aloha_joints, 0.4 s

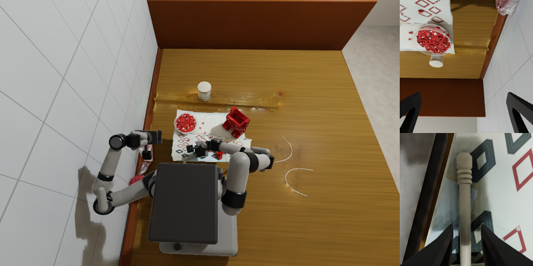R joints -31 37 -71 -110 -10 35 -47, 307 29 22, -11 42 -90, 97 25 0, 30. L joints 52 77 111 -141 14 -68 -85, 281 258 352, 55 0 -83, -1 100 -1, 90. Camera -194 -30 1315, 46 3 -89, 3 -100 -2
[0.910, 1.348, 1.937, -2.454, 0.252, -1.190, -1.486, 0.99, -0.533, 0.650, -1.239, -1.922, -0.180, 0.606, -0.819, 0.33]

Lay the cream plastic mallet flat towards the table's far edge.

[0.910, 1.348, 1.937, -2.454, 0.252, -1.190, -1.486, 0.99, -0.530, 0.638, -1.245, -1.914, -0.188, 0.615, -0.818, 0.00]
